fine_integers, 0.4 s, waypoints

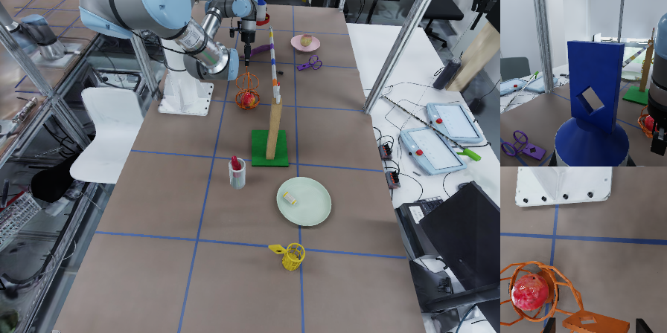R 313 154 135, -3 -38 -93, -8 92 -37, 87. L 370 432 293, 55 -75 -38, -81 -59 0, 65. Camera 406 -1129 996, -2 57 -82, 100 7 2
31324,15437,13465,1051,-30333,5937,8712,36951,43174,29299,20179,-10263,13480,6480

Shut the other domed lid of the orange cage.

31409,13778,10841,1050,-30352,5854,8760,36936,43180,29282,20185,-10260,13467,2463
